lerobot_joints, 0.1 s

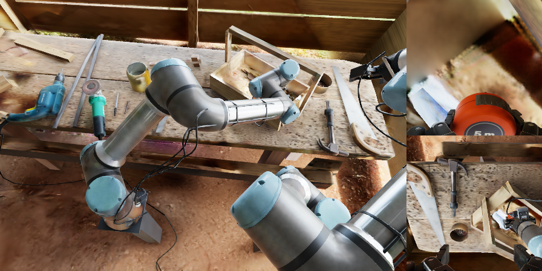R joints 45 -126 109 -96 -69 -41, 381 -423 431, 50 0 -86, 0 100 -1, 88. L joints 32 -40 65 -124 -70 -69, 623 -219 46, 37 6 -93, -21 98 -2, 73. Camera -180 44 963, 50 3 -86, 9 -100 2
{"right_j1.pos": 44.6, "right_j2.pos": -126.1, "right_j3.pos": 109.4, "right_j4.pos": -95.7, "right_j5.pos": -69.4, "right_j6.pos": -41.3, "right_grip.pos": 100, "left_j1.pos": 31.6, "left_j2.pos": -40.2, "left_j3.pos": 64.5, "left_j4.pos": -123.5, "left_j5.pos": -69.9, "left_j6.pos": -68.5, "left_grip.pos": 83}

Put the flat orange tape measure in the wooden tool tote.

{"right_j1.pos": 44.6, "right_j2.pos": -126.1, "right_j3.pos": 109.4, "right_j4.pos": -95.7, "right_j5.pos": -69.4, "right_j6.pos": -41.3, "right_grip.pos": 100, "left_j1.pos": 31.6, "left_j2.pos": -39.8, "left_j3.pos": 64.8, "left_j4.pos": -124.1, "left_j5.pos": -69.9, "left_j6.pos": -69.1, "left_grip.pos": 100}
